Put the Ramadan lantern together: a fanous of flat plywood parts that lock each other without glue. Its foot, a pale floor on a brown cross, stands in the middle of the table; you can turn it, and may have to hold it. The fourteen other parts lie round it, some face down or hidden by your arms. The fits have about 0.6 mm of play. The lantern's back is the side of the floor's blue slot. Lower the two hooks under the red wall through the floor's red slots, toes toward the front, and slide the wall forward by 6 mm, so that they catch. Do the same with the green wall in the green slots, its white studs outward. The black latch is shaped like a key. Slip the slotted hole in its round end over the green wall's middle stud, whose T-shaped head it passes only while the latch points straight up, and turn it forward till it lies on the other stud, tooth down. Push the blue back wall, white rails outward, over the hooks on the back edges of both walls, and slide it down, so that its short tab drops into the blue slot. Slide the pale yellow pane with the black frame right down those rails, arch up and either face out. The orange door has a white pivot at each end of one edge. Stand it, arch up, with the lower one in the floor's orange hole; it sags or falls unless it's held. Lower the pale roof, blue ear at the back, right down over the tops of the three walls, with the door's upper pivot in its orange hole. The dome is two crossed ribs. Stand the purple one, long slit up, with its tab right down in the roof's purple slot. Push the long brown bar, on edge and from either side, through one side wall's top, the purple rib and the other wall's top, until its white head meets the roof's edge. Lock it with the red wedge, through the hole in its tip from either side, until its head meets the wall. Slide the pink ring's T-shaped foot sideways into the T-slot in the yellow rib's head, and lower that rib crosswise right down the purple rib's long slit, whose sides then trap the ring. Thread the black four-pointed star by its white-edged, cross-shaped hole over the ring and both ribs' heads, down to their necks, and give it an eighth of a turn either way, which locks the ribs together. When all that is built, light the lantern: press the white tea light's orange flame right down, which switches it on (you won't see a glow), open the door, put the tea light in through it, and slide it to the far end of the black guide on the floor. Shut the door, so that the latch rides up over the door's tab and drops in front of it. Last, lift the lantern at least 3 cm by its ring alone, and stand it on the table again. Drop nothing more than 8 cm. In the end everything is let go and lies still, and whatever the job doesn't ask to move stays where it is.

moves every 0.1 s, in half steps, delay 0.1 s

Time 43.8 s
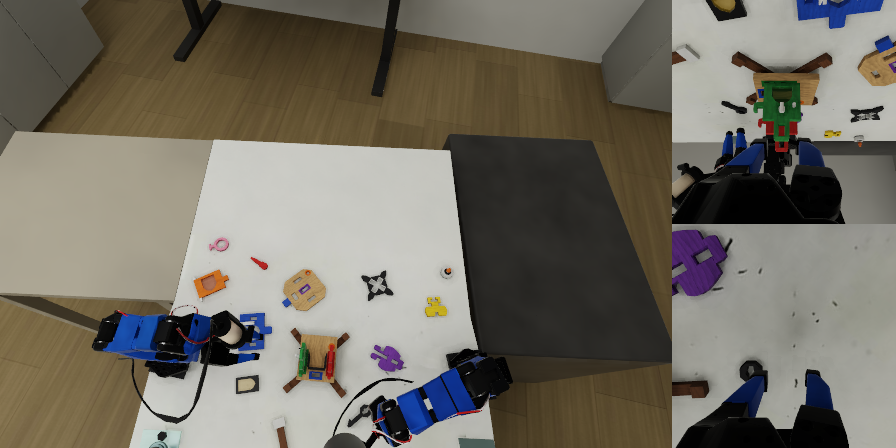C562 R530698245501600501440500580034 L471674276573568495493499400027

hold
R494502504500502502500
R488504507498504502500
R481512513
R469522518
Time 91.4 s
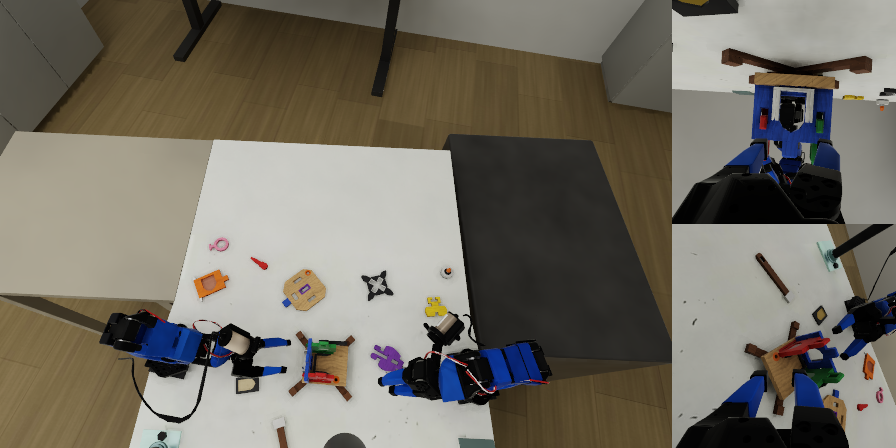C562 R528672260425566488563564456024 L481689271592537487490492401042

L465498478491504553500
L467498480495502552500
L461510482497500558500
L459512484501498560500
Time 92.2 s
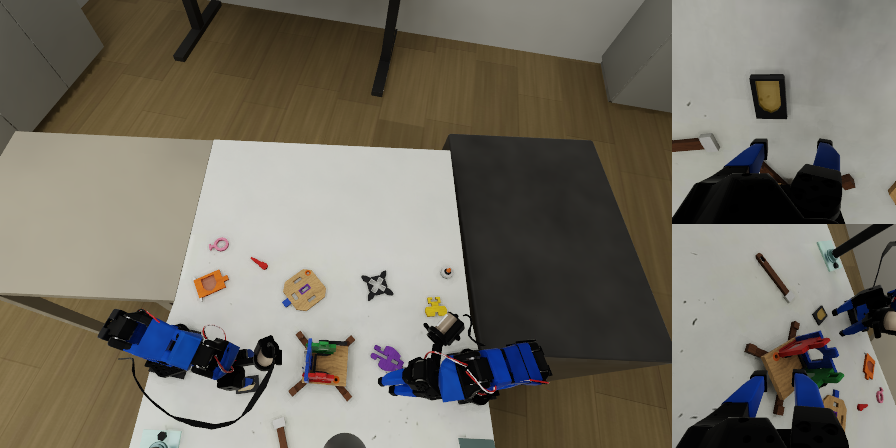C562 R528672260425566488563564456024 L462697266519598494509492401042

L472506493512496539500
L484502493507498522500
L494500494502500508500
L500498496
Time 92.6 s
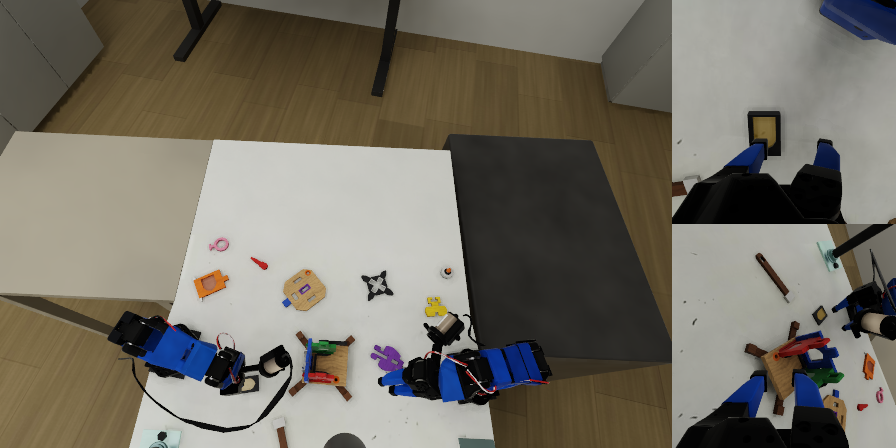C562 R528672260425566488563564456024 L458698266500600500513500401042

L500496496
L502494494
L502496494
L500496496
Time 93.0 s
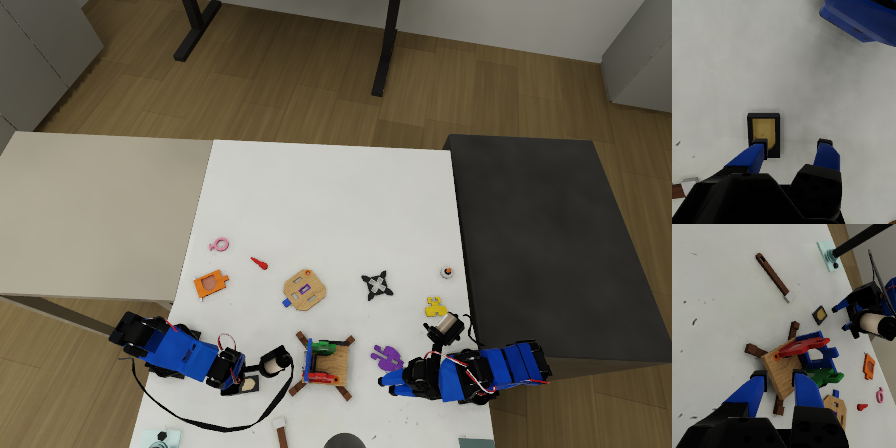C562 R528672260425566488563564456024 L458698266498600500513501401042

L500496498
hold
hold
hold
hold
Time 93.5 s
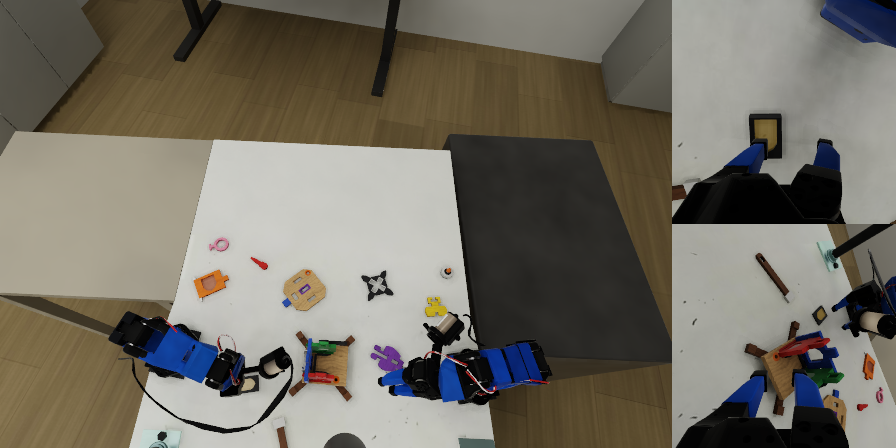C562 R528672260425566488563564456024 L458698266498600501513501401042

L506502498
L510504495498500496500
L519514489
L527524483
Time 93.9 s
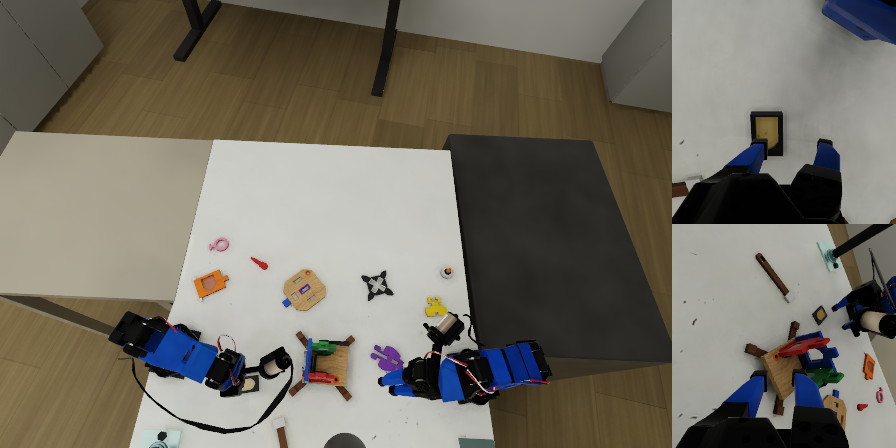C562 R528672260425566488563564456024 L459698265500600500513500401042

L529528480
L529528480
L519518489
L510508493
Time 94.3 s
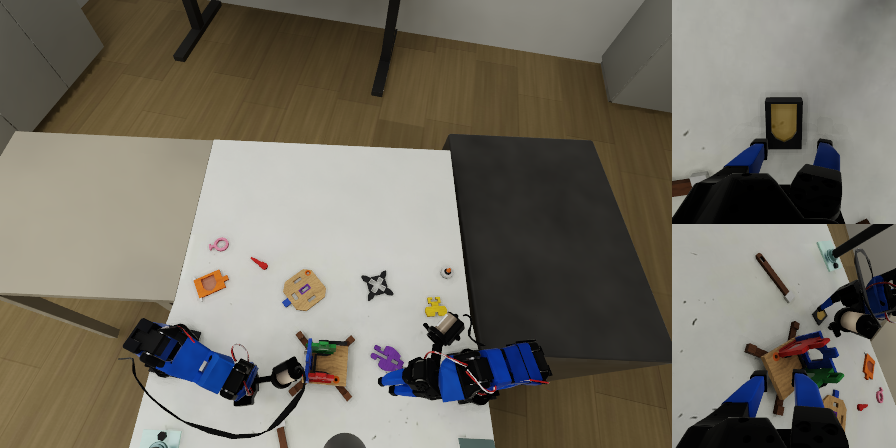C562 R528672260425566488563564456024 L464703262499600500513500401042

L502512498500498500500
L498520500502500502500
L496522502
L496522502
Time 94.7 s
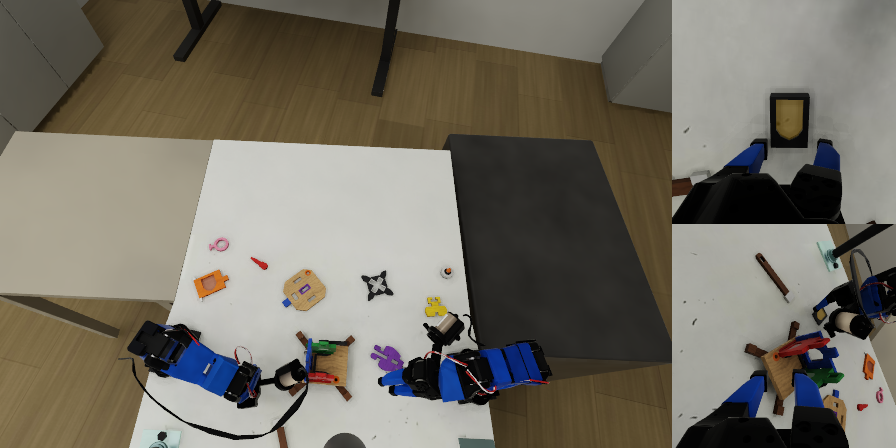C562 R528672260425566488563564456024 L465706261500600500513500401042

L498514508500500500490
L501506514500500498490
L503502512500500498461
L500504508500500500465
